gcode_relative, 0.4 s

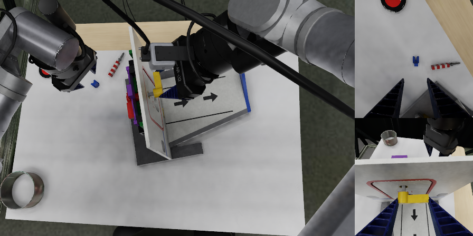R 369 -75 211, -15 74 -65, 98 19 0, 55. L 425 147 90, 10 14 -98, 81 -59 0, 45. Camera 155 -203 856, 21 13 -97, 3 -99 -13

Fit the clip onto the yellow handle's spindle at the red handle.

T1 G91 G1 X-0.6 Y4.3 Z-0.1 A0.0 B0.0 C0.0 S13.7
T2 G91 G1 X0.0 Y0.0 Z0.0 A0.0 B0.0 C0.0 S44.9
